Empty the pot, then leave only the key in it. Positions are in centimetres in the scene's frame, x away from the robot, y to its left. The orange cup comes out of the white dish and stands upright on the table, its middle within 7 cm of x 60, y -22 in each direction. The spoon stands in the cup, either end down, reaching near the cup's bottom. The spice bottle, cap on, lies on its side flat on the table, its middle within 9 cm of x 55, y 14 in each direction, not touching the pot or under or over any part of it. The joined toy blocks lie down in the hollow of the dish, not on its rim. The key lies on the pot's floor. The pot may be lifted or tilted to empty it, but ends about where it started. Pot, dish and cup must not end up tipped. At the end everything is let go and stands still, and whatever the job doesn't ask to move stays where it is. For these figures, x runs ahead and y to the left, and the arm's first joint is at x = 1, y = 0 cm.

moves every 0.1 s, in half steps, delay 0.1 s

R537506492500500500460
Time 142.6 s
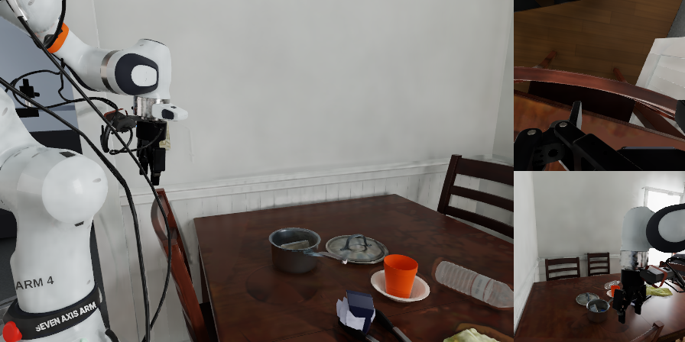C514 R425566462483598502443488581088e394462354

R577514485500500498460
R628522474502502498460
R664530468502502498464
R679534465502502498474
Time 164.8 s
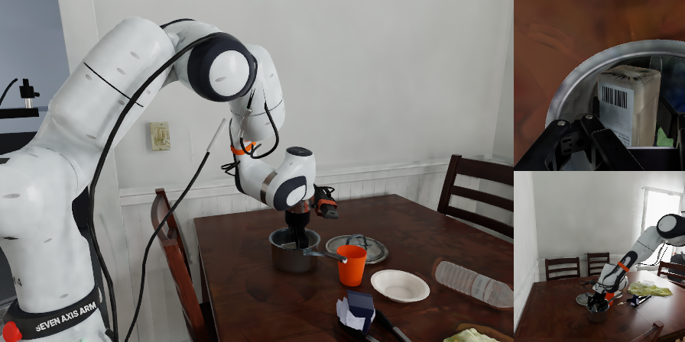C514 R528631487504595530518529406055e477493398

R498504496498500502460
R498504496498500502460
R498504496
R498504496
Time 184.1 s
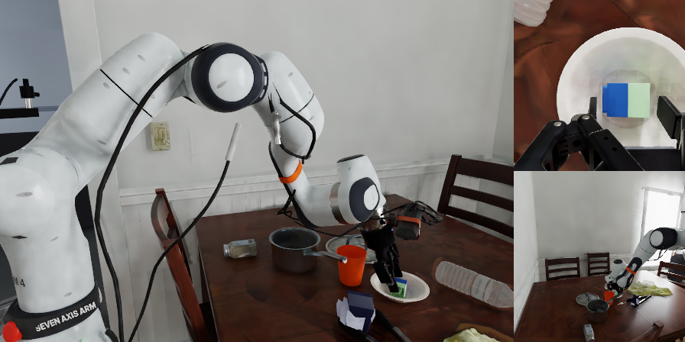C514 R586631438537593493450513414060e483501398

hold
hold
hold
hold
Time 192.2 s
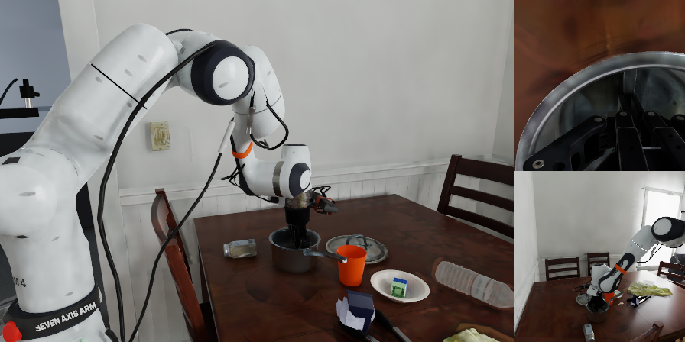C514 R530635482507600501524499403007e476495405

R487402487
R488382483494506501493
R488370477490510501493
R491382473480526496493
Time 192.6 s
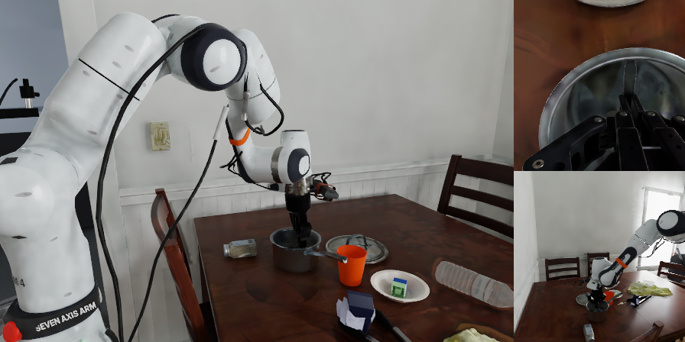C514 R531622482510600502522499402007e471488402

R495398470469540493493
R499420468465552487493
R509434471462556482493
R525446467461556476493
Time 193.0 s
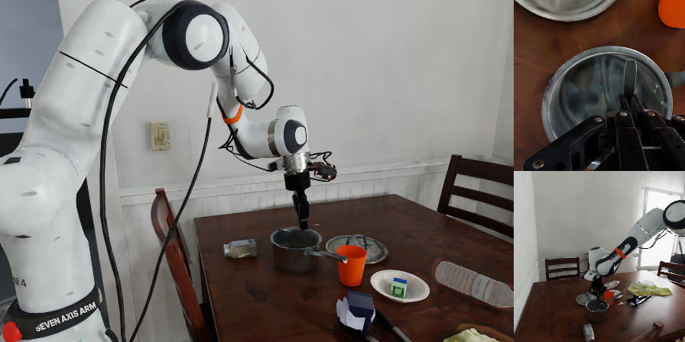C514 R532609479513599490506489401007e464482403

R537454462461556474493
R546460457463556469493
R552466457465556467493
R556476454466554463493
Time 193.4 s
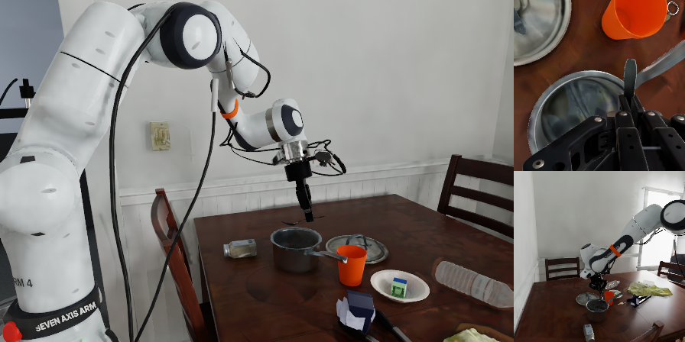C514 R536601473520593468476473407007e460482409

R560484452466554461493
R561488450468552457493
R561490450467550455493
R559488448469548453493
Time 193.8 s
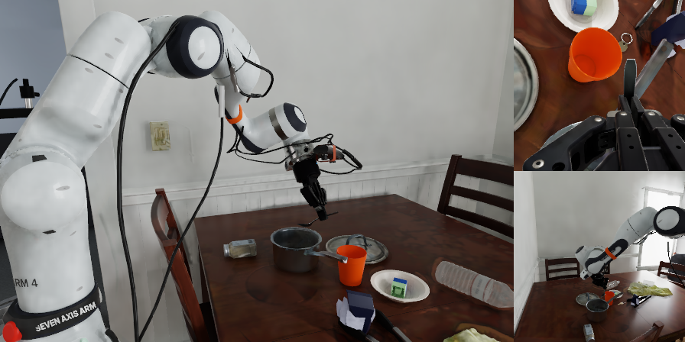C514 R545596464527579446443468424007e461487416

R557486448469546451493
R557484448469544449493
R557484448471542445493
R555484450472538442493
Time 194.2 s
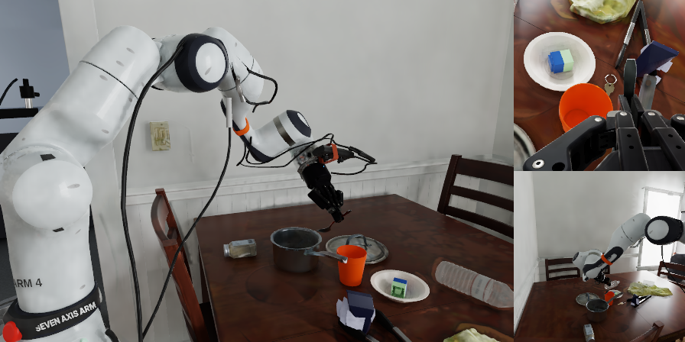C514 R554593455532563429421476443007e462494422

R554486453472534442493
R544488462475528452493
R535490470480522460493
R521494484486516475493
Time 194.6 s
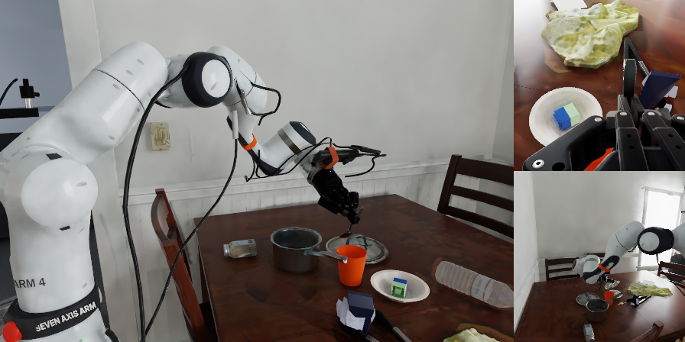C514 R562591447535545418409494458007e463502427

R509496493491510487493
R500496498493508495493
R496496500494506497493
R496498498494506499493
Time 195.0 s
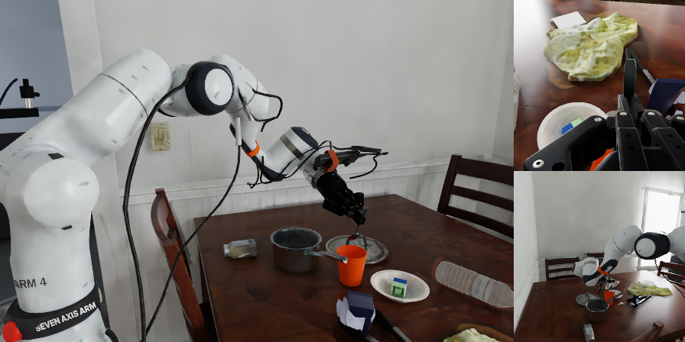C514 R564590446536540416408500461007e464506429

R494500499494504499493
R496502498
R498504498
hold
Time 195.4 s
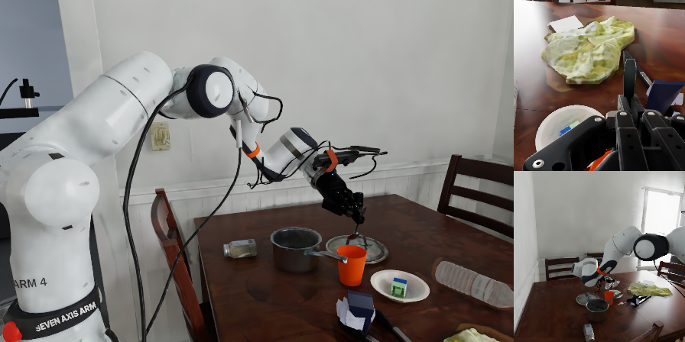C514 R564590445535538414407500463007e464508430

hold
hold
hold
hold
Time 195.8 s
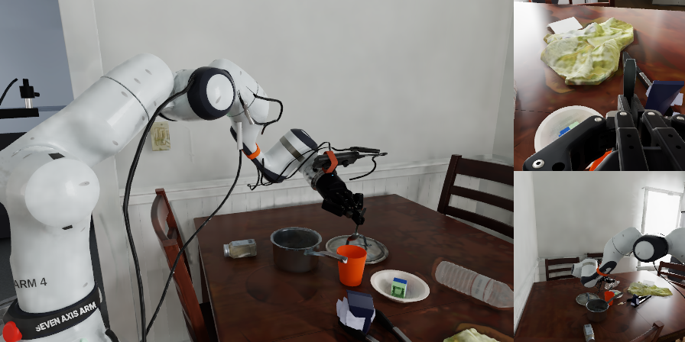C514 R564590445534537414407500463007e464509430

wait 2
R498526502
R499552506
R499580510
R500598516
R500602520
R502598524
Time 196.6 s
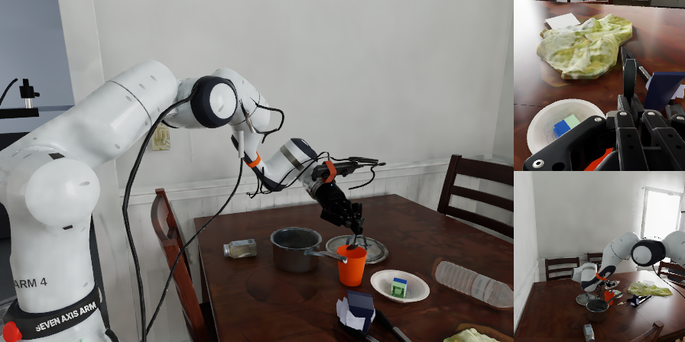C514 R563599445534535413407499464007e465514432

R502580524506500501493
R504566522508500501493
R502556520508500501493
R500552518508500501493
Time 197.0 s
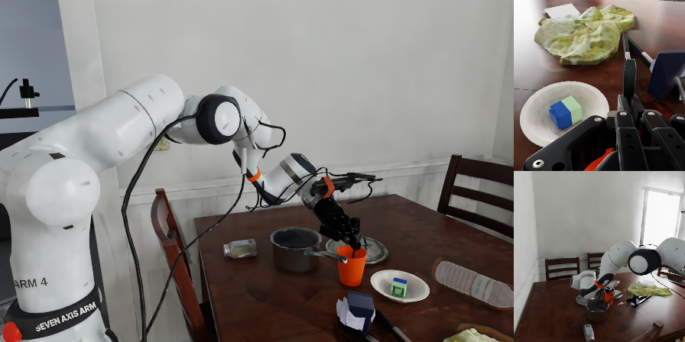C514 R563609446534534413407499463007e466523434

R500542516508500501493
R499534514508500503493
R499526514508500503493
R499520512508500503493
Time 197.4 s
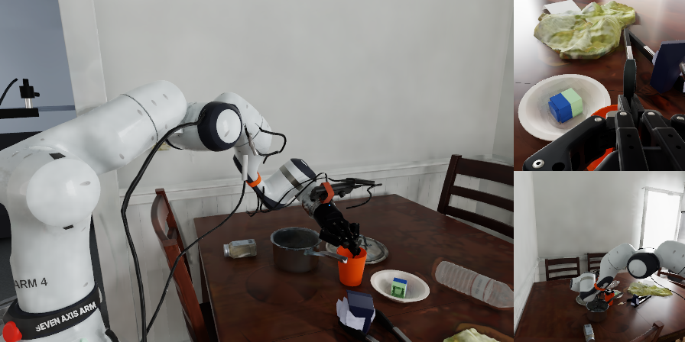C514 R563613447535534413407500463007e467526434

R499518512508500503493
R497518512508500503493
R497516508508500503493
R498512504
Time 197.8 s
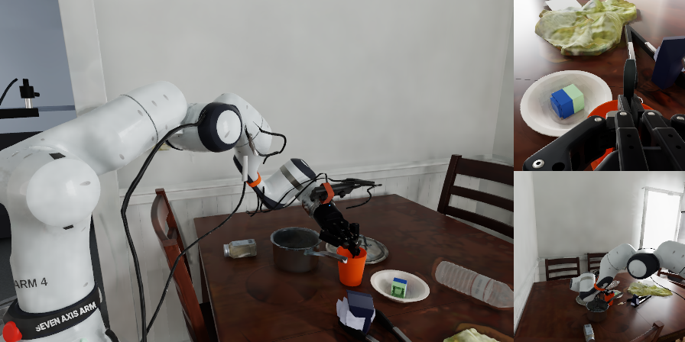C514 R563613448535535413407500463007e467526434

R500508500
R500504498
hold
hold
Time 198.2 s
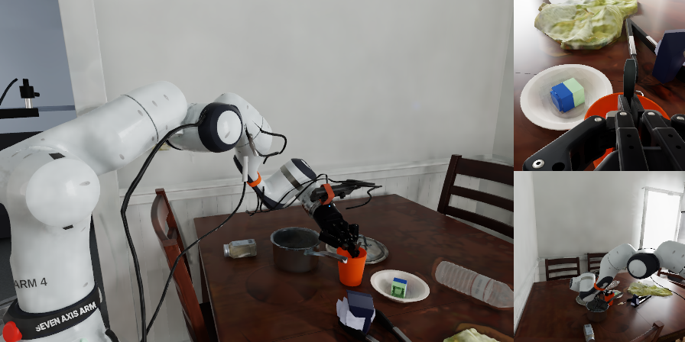C514 R563615449534538414407500463007e467526434

hold
hold
hold
R498498500498500500515
R500498500498500500515
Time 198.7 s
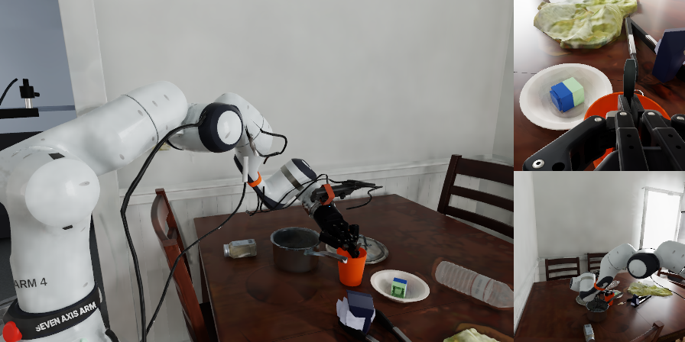C514 R563615448534538414407500463007e467526434

R500498498498500500515
R500498498498500500506
hold
hold
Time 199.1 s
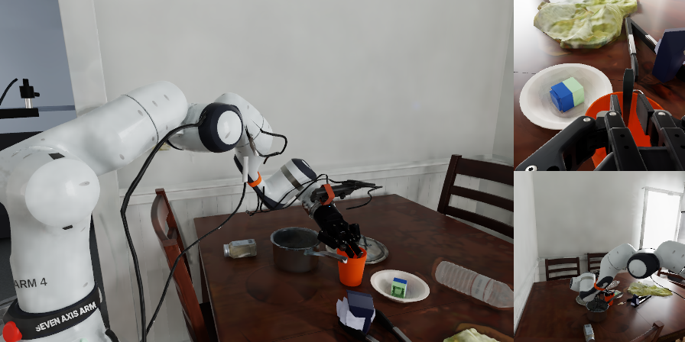C514 R563615448534538414407500463022e467526434

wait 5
R493470515
R485444532
R481424534515500507500
R479414530532500515500
R482420502550500523520
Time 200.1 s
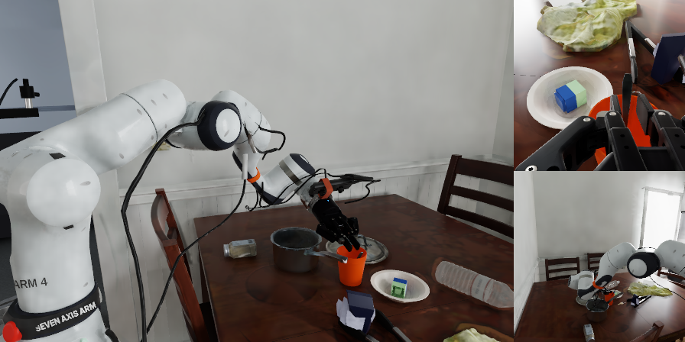C514 R562610452534540415407501463022e466523433

R487430473563498530520
R490448435570496533517
R485462409570496533508
R479478389570494533500
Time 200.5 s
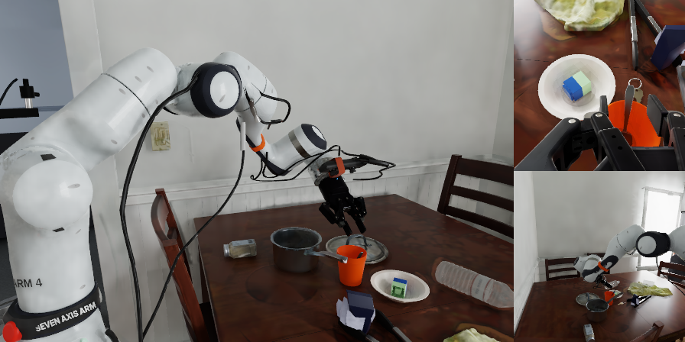C514 R564601451527566430407500464042e468504423

R474488380569494531500
R471498386569492529500
R470504394569492527500
R468518419569492525500
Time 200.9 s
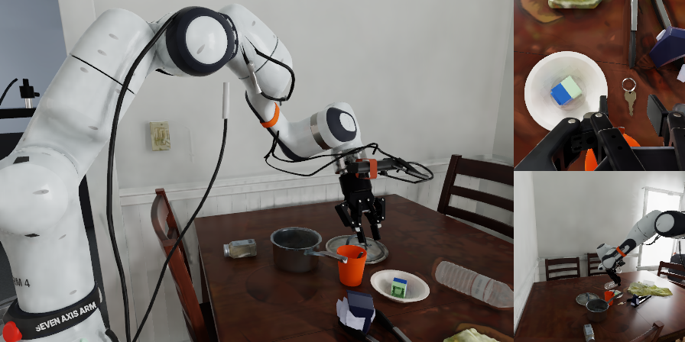C514 R567600434513590458407497463042e469486402

R468530439569494525500
R468550465569494523500
R472564483568494521500
R475582506566494520500
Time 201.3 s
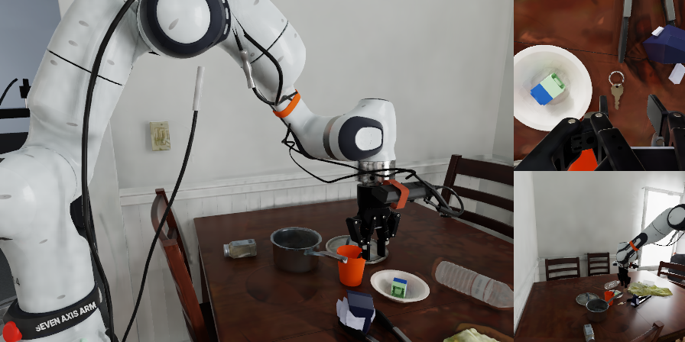C514 R565605424499600492408496462042e470481386

R478598522564494518500
R485602532545496512500
R491598533526498503500
R497566530512498499500
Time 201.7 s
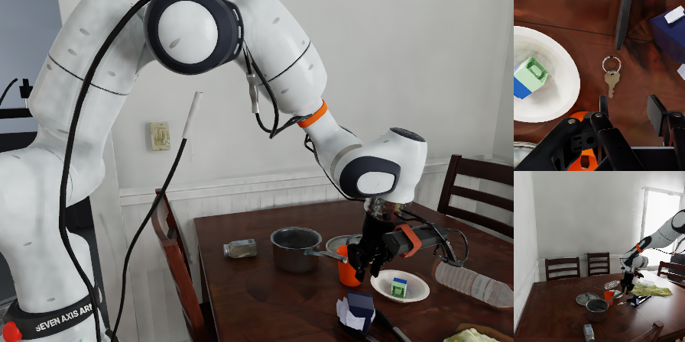C514 R561618423488597519409497459042e476486376

R503532530508498497500
R508504521506498495500
R511492513503498494500
R511492507501498494500
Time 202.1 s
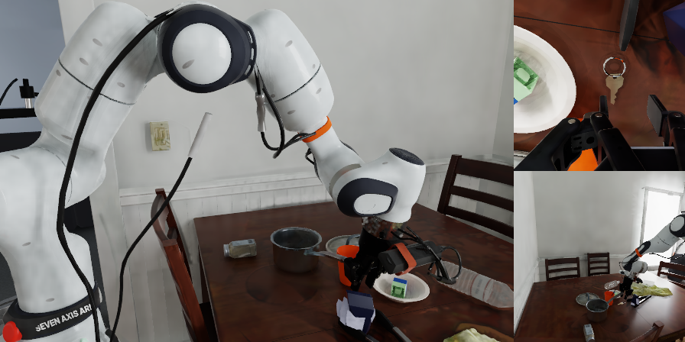C514 R560625426487597523409497459042e480490375

R507496505
R502498504
hold
hold
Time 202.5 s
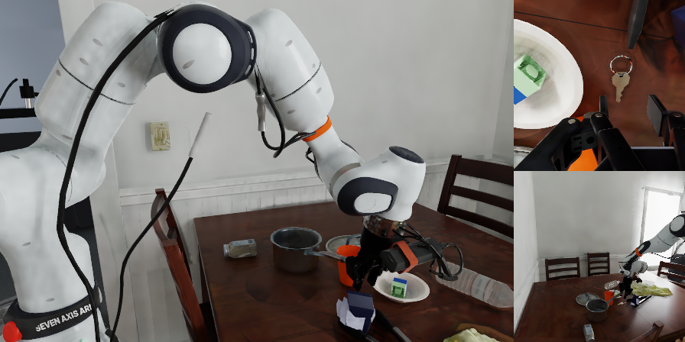C514 R561624427489597523409499459042e480490375

hold
R496500496
R496500496
R496500496
R496500496
R498498496
R498498496
